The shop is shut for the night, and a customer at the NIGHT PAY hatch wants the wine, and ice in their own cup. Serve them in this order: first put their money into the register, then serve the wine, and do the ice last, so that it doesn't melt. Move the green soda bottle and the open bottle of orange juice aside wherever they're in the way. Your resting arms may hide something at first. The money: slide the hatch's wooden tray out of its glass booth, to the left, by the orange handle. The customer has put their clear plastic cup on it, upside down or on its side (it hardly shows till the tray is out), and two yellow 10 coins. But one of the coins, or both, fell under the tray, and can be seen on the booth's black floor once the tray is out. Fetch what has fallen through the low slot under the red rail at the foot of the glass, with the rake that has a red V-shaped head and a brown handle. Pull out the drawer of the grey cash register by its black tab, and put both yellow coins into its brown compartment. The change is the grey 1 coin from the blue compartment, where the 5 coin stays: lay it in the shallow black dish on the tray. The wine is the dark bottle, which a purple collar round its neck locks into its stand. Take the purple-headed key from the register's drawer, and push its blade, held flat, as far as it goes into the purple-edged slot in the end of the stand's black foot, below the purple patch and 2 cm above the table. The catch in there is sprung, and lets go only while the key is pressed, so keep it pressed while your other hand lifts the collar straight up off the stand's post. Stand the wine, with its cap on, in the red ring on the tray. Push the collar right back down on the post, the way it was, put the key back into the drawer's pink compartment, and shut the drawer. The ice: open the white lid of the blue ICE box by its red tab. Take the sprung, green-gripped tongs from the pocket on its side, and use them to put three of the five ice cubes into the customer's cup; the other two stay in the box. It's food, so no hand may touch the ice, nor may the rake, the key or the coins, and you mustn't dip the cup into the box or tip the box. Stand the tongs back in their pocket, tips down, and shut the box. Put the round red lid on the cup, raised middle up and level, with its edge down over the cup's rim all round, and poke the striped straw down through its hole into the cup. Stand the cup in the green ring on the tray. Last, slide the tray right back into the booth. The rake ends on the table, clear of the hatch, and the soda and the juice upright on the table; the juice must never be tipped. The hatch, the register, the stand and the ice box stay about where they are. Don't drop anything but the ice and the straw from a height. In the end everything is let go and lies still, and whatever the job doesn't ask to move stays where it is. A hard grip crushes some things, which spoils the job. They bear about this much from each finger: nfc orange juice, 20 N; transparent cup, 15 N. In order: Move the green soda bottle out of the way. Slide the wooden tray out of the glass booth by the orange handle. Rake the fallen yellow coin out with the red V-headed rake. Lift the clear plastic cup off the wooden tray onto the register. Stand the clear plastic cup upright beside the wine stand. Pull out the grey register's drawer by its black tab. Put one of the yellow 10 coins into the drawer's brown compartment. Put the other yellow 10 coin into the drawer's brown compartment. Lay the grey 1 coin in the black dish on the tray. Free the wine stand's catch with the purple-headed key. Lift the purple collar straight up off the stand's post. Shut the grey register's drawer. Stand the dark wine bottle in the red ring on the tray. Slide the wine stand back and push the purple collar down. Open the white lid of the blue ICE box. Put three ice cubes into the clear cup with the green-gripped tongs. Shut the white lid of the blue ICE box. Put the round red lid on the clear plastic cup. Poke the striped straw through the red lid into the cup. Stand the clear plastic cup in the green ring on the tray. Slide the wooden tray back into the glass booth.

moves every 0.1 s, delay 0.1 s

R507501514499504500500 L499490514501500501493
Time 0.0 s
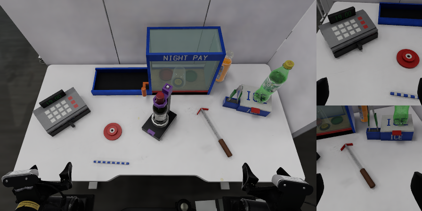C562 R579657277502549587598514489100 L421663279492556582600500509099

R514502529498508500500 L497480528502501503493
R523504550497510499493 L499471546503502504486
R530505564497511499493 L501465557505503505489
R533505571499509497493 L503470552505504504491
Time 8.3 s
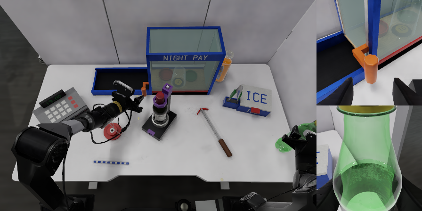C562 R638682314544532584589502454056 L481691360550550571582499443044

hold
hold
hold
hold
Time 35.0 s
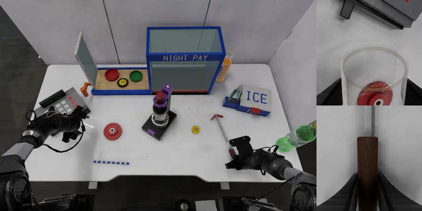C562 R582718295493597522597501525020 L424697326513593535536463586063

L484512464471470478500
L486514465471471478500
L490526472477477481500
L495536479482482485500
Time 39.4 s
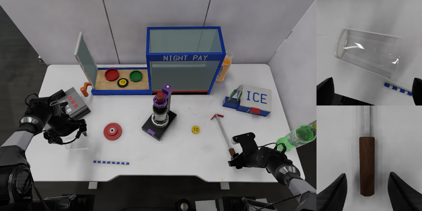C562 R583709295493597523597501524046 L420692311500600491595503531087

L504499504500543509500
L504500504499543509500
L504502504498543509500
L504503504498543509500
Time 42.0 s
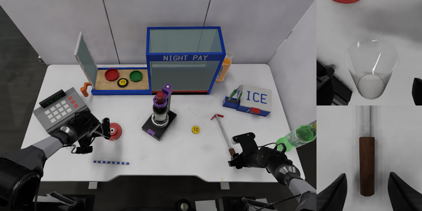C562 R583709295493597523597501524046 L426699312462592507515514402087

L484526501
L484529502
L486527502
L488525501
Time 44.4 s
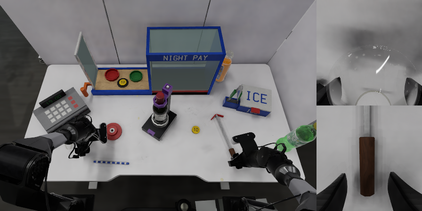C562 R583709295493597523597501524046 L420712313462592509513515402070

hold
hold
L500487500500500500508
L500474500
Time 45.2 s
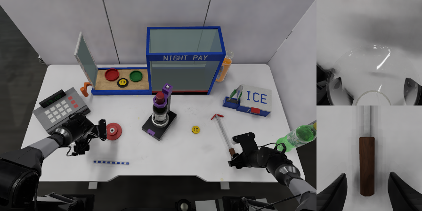C562 R583709295493597523597501524046 L425702313469594512515517403069

L578475494514500470500
L581477494514500468500
L582480494514499467500
L582481494513499466500
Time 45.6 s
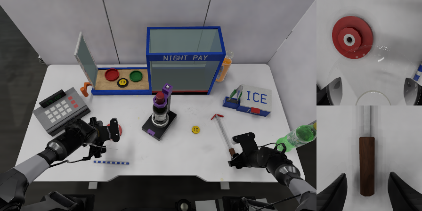C562 R583709295493597523597501524046 L449694310500597525520524405069

L583484494512498466500
L584486494511497465500
L584489495509496464500
L583492495508496464500
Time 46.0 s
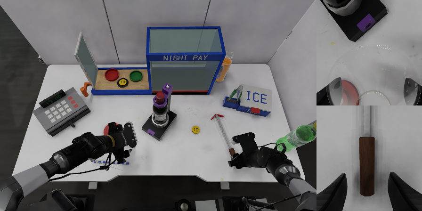C562 R583709295493597523597501524046 L476691307533587536530526408069

L582496495505496464500
L581498495502495464500
L580499495499495464500
L580500495498496464500
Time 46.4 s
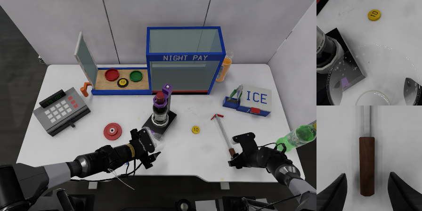C562 R583709295493597523597501524046 L502693304561568541543515411069

L561510497499497472500
L543517500500498479500
L523518502501498487500
L513515503501499492500
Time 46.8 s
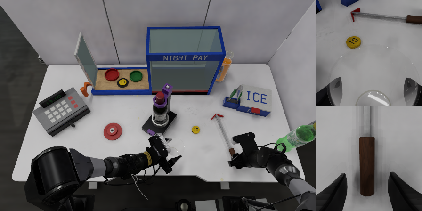C562 R583709295493597523597501524046 L520701302575552541547501412069

L508504503502500494500
L505499502501500497500
L503499501
L502500501
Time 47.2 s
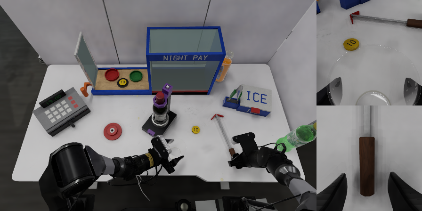C562 R583709295493597523597501524046 L522703303577547542548499412069

L502499501
L502499501
hold
hold
hold
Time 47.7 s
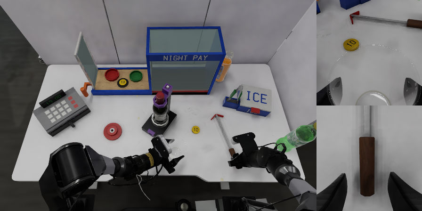C562 R583709295493597523597501524046 L522703303577547542548499412069

L501500500501500499520
L501500500501500499520
L501498500501500499510
L501496500
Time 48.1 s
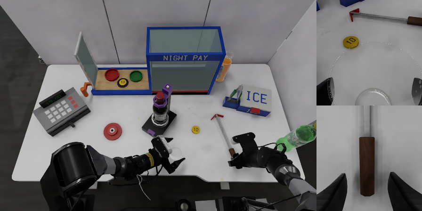C562 R583709295493597523597501524046 L522705303577548542548499412087

L501496500
L501496500
L488494493
L476492486
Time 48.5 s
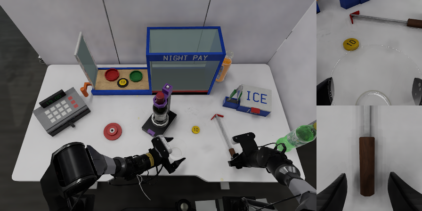C562 R583709295493597523597501524046 L522704303578547542548499412087

L460491483499496501500
L451491484499493501500
L438495500497481500495
L428500514496470500495
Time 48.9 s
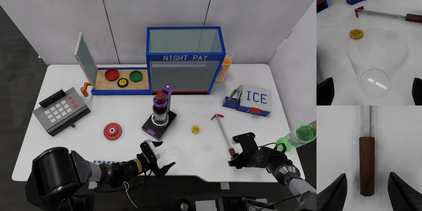C562 R583709295493597523597501524046 L509701298575548545552498415086

L422503524495463501495
L419505527494460501495
L418506526494459501495
L416506526494459501495
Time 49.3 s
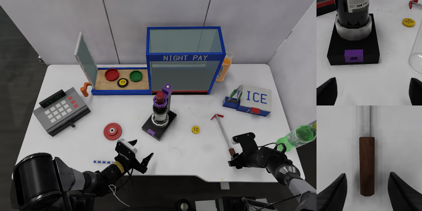C562 R583709295493597523597501524046 L485702305552552567581495441079

L415506526494459501495
L415507524493459501495
L416509521492460502495
L416510519491460502495
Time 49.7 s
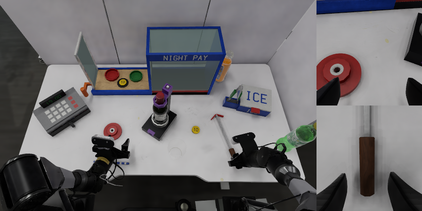C562 R583709295493597523597501524046 L458703315517556581599493485072

L418510518491461501495
L420508519492461500495
L424507519493463500495
L427508518493464500495
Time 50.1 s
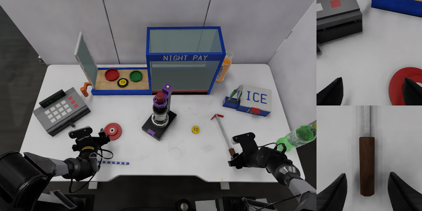C562 R583709295493597523597501524046 L431705323479562575595495531066

L440510513493471500495
L453509509493476500495
L473508504495486499495
L488506500496494499495
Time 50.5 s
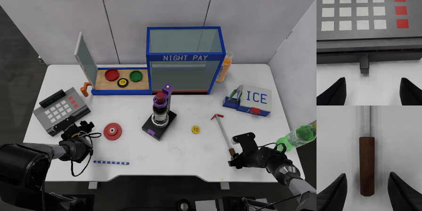C562 R583709295493597523597501524046 L411706328455565561579498561059

L497506498497498499495
L500505499498499499495
L500504499498499499495
L500504499498500499495
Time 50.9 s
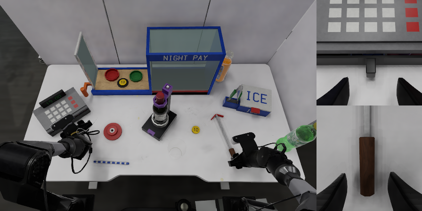C562 R583709295493597523597501524046 L410707329453566559577499563052

L500503499499500499495
L500502499499500499495
L500501499500500499495
L500501500500500500495
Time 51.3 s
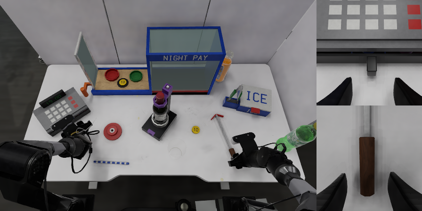C562 R583709295493597523597501524046 L410707328453567558577499563045

hold
hold
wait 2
L495505505
L490511510
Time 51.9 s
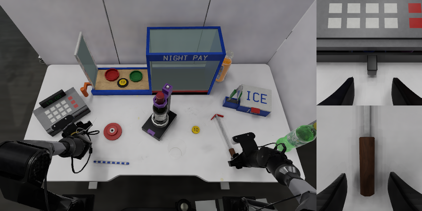C562 R583709295493597523597501524046 L409708328453567557577499564041

L487515515
L487515518
L488513517
L490511515
